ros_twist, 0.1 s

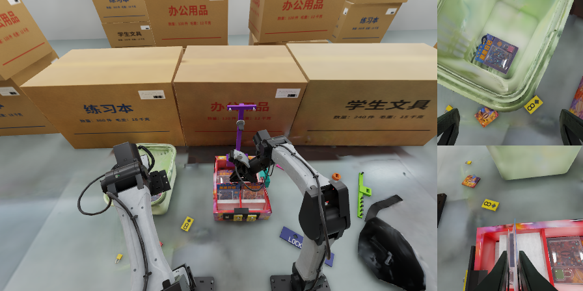R 331 20 197, -11 77 -62, 98 -1 -18, 12. L 248 311 273, 42 17 -89, 38 -93 0, 94. Camera -71 69 822, 68 1 -73, -1 -100 -2

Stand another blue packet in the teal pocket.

right_twist: {linear: {x: 0.000, y: 0.000, z: 0.000}, angular: {x: 0.00, y: 0.00, z: 0.00}}
right_gripper: {position: 0.012}
left_twist: {linear: {x: 0.022, y: 0.023, z: -0.007}, angular: {x: 0.03, y: 0.05, z: -0.09}}
left_gripper: {position: 0.094}
